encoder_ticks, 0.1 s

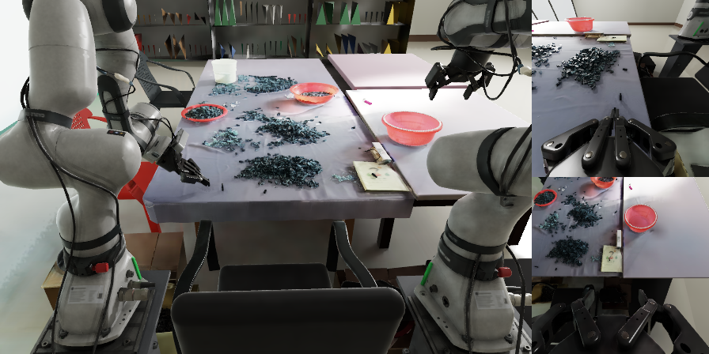R joints -2 -63 -10 -164 -6 126 -6, 346 -439 369, 43 3 -90, 5 -100 -1, 89. L joints 4 29 -6 -132 -74 130 153, 481 248 31, 5 -77 -64, -100 -6 0, 6. Camera -621 18 680, 87 2 -50, 2 -100 0
2029,1332,1930,182,1975,3487,1981,89,2092,2374,1985,551,1204,3530,3792,6

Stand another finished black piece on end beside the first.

2029,1332,1930,182,1975,3487,1981,89,2089,2361,1982,536,1206,3526,3791,0
